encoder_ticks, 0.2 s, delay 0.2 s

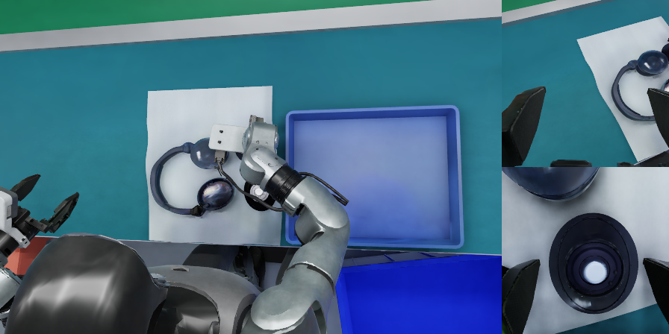R joints -54 -16 50 14 -15 53 59, 263 -18 15, 3 30 -95, 99 -14 -1, 78. L joints 16 39 75 -50 -14 77 -84, 154 286 227, 75 -29 -60, -33 -94 3, 82. Camera 155 -192 850, 8 20 -98, 5 -98 -20
1437,1863,2613,2207,1882,2651,2719,78,2230,2494,2901,1479,1888,2921,1096,82

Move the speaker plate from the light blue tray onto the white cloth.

1423,1837,2616,2148,1880,2687,2757,77,2230,2494,2901,1479,1888,2921,1096,82
